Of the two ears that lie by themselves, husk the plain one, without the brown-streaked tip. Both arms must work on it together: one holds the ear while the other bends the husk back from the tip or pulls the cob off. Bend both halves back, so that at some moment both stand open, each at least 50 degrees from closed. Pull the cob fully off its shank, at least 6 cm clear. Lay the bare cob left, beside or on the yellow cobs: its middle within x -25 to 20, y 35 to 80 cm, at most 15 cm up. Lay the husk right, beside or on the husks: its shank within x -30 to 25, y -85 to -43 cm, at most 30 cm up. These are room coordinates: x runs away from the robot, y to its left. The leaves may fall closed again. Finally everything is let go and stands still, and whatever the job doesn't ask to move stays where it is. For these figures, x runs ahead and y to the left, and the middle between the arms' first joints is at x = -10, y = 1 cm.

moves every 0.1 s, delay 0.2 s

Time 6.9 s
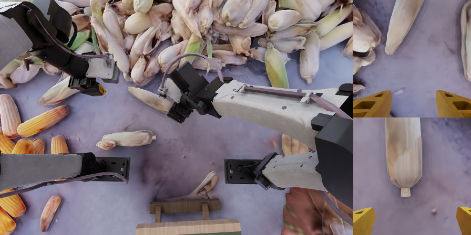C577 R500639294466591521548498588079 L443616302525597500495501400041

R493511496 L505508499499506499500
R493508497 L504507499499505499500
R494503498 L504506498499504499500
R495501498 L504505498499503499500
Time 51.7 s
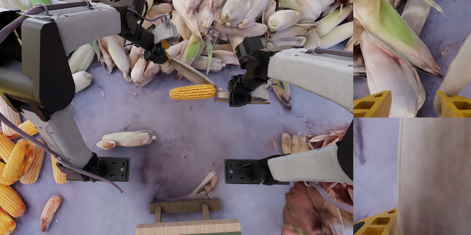C577 R554641299494600498497498400025 L494630343562578512516503401041

L528513522496500501500
L516506511497500501500
L504498502497499501500
L493482489497499506500
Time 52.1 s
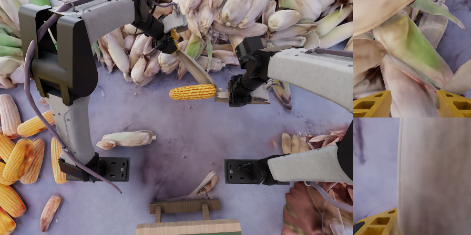C577 R554641299494600498497498400025 L502630352563577511515503401041

L487468479496499510500
L488461473499499514511
L494455473505500516511
L498465477506501515506
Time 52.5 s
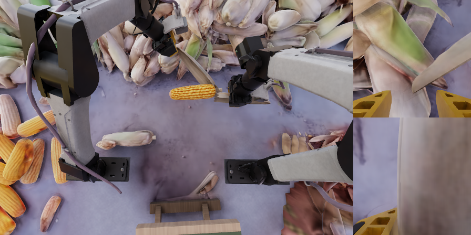C577 R554641299494600498497498400025 L499628346557582503516493401044

L498479471502501517509
L495492465499499520509
L494496470499498518500
L496494467500498518508
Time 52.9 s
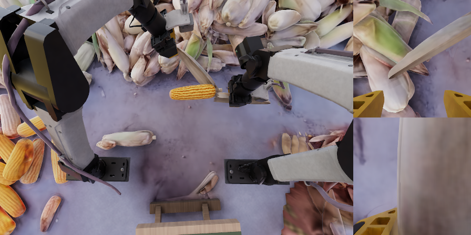C577 R554641299494600498497498400025 L499616337545589504513498401058

L494496462499497519508
L494499462499497519500
L497501461499497518507
L497502461499497517507
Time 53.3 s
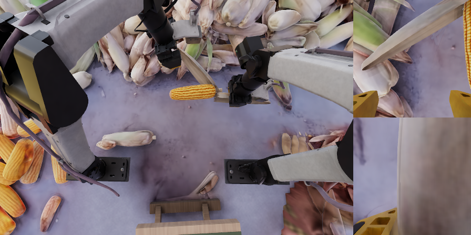C577 R554641299494600498497498400025 L500614326530595503512499401067

L496503461499497517500
L495502472500497513500
L495503478501497510500
L494504480501497508500
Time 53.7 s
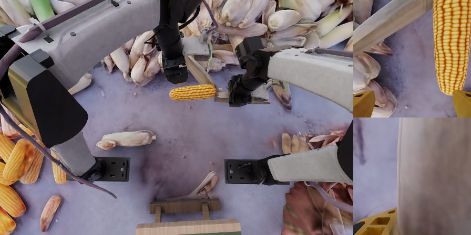C577 R554641299494600498497498400025 L503614313516599501511499401073

L495504479500497508500
L497503481500498506500
L496503484501498506500
L495503486501498506500
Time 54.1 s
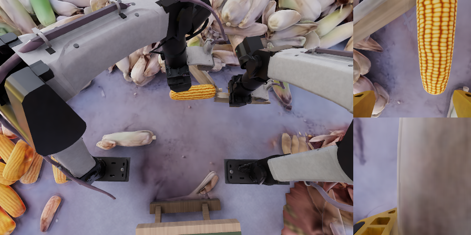C577 R554641299494600498497498400025 L504614308511599501512499401073

L495502488501498505500
L495502488501498505500
L495502488501499505500
L495502489501499505500
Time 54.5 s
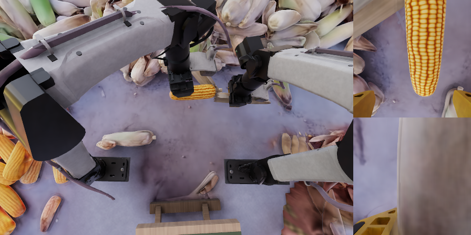C577 R554641299494600498497498400025 L505615304509600501513499401073

L494502492501499504500
L492502495501499504500
L492501496501499504500
L493501496501499504500
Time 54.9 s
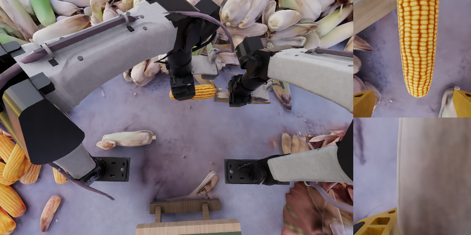C577 R554641299494600498497498400025 L505615302507600500513499401073

L493501496501499503500
L494501496
L496500498
hold
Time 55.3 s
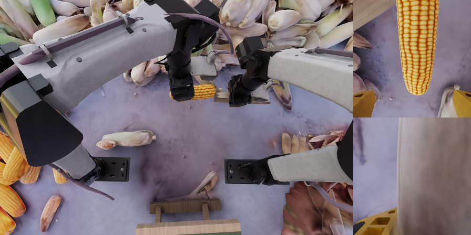C577 R554641299494600498497498400025 L504615301506600501514500401073

hold
hold
L505513498499501502500
L509524497499501503500
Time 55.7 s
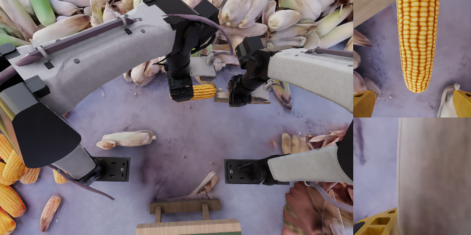C577 R554641299494600498497498400025 L504615301505600502514501401073

L509527498499500503500
L505532500498500503500
L502533501497499503500
L500532501497499503500
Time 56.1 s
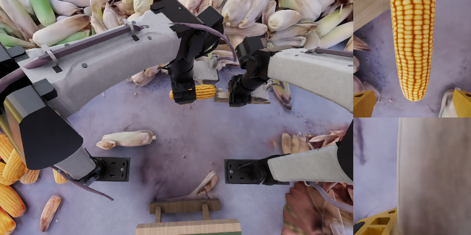C577 R554641299494600498497498400025 L506618300505600503513502401073

L500529501497499503500
L500525501498500503500
L500523501498500503500
L501522500498500503500
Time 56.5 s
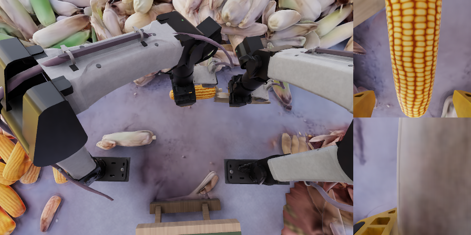C577 R554641299494600498497498400025 L506624300504600503514502401073

L501523500497500502500
L501524500497500502500
L500524500497500502500
L500521500497500502500
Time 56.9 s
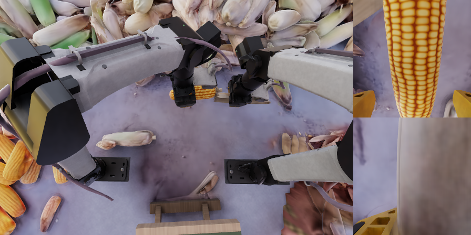C577 R554641299494600498497498400025 L506626300504600503514502401073

L499518500498500503500
L500515500498500502500
L500515500498500502500
L500514500498500502500
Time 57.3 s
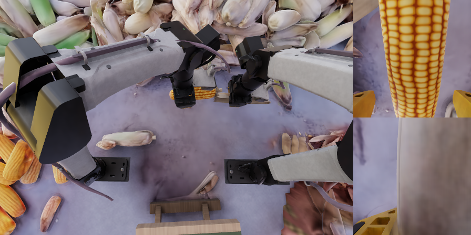C577 R554641299494600498497498400025 L506628300504600503514502401073

L501514500498500502500
L500512500
L500507500
L500502500
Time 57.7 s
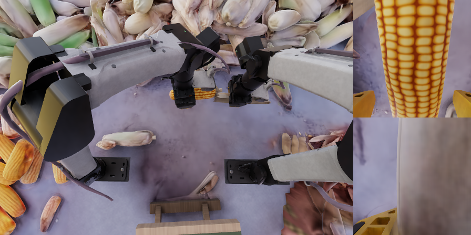C577 R554641299494600498497498400025 L506631300502600502514501401073

hold
hold
L500500500500500500460
L500500500500500500460
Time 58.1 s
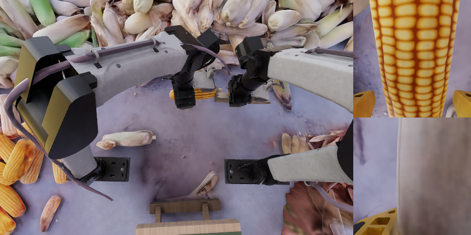C577 R554641299494600498497498400025 L506632300502600501514501401073

L500500500500500500460
L500500501500500500460
L500500501500500500460
L500500501500500500460
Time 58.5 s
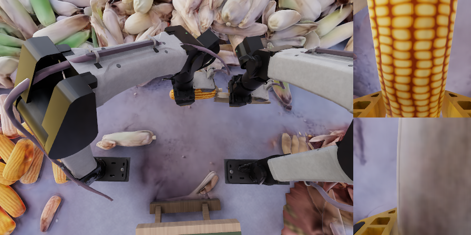C577 R554641299494600498497498400025 L506632300502600501514501401048

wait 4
R502501500 L496500500
R505501501 L492499499
R508501501 L487499498
R510502500 L483497496
R512502501 L477495496
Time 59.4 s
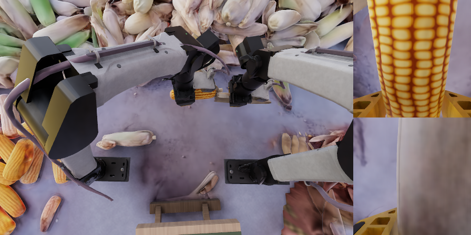C577 R554641299495600498497498400025 L507632300503600501514501401048

R515502501 L471495496
R520503501 L466495497500501504490
R523503502499502498490 L460495498500500505490
R526504502500503496490 L456497499500499507490
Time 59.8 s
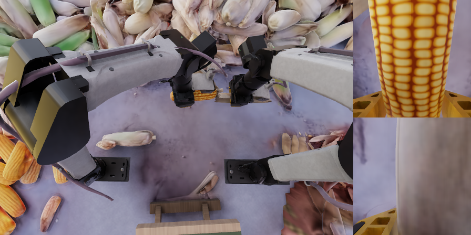C577 R554641300491600498500498400025 L507632298508600501513500401048

R519504501500500496490 L472490502
R516504500499500496490 L487480503504502496490
R513504499499500496490 L495477503505502495490
R512504499499500496490 L495479504505501495490
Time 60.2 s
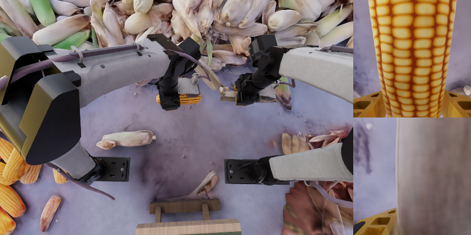C577 R560641300491600498498498400024 L493636297497600497515497401048

R513505499499500496490 L494482503504501495490
R514505500499500496490 L492483503504501495490
R514505500499500496490 L493482504504500495490
R513505500499500496490 L494481504504500495490
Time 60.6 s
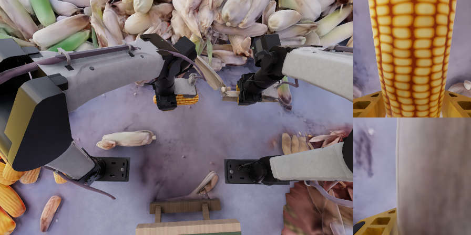C577 R561641301491600499498498400024 L491635296497600497514498401048

R511505499499501496490 L497482505504501495490
R509505499498501496490 L499483505504501495490
R508505499498501496490 L501483504504501495490
R508505499499501496490 L501483504504500495490
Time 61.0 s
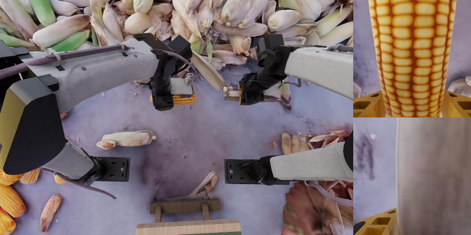C577 R563641301491600499498499400024 L489634296498600498514498401048

R508505499498501496490 L502483504504500495490
R507505499498501497490 L502483504504500495490
R505504499 L502486504503500496490
R503502500 L502492502
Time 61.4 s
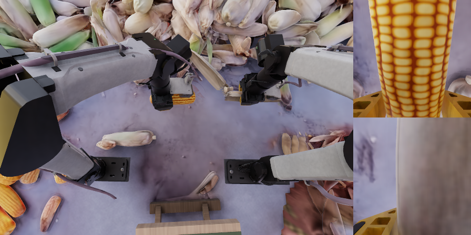C577 R564641301492600498498498400024 L488633296499600499513499401048

L501497501
L502499500
L502499500
L502499500
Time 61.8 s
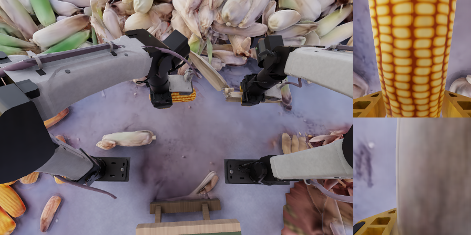C577 R565642300494600497497497400024 L489631297501600501513501401048

L502499500
L502499500
hold
hold
hold
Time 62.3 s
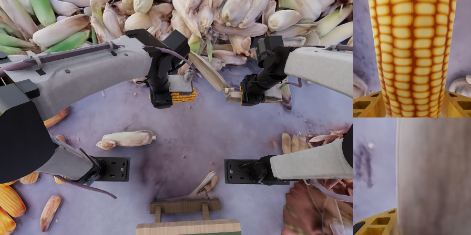C577 R565642300494600497497497400024 L489631297501600501513500401048

hold
hold
hold
hold
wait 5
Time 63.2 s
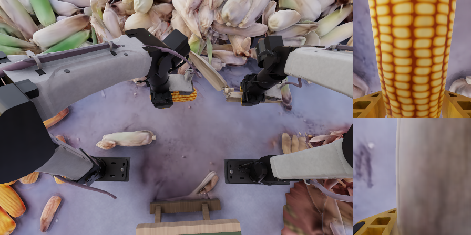C577 R565642300494600497497497400024 L489630297502600501513501401048

R511499500501495499490 L485500501500494500490
R523498499501490499490 L470500501501489499490
R528497499501487498490 L461500500501486499490
R532496498501483498490 L456502496501484499490
R534495497501480497490 L456504495500483499490
R533495496501481497490 L459505493499485500490
